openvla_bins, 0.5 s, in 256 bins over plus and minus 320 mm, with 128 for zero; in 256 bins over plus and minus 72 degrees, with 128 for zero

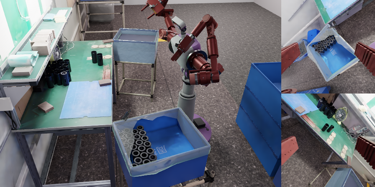R 43 -717 2224, -79 60 11, -56 -79 25, 92. L 210 -217 1534, -60 75 28, 29 -13 95, 92. Base. Camera 1119, 0 -83 -56

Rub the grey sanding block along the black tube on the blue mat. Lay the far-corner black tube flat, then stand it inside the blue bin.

128 128 128 128 128 128 255 128 128 128 128 128 128 255 137 124 128
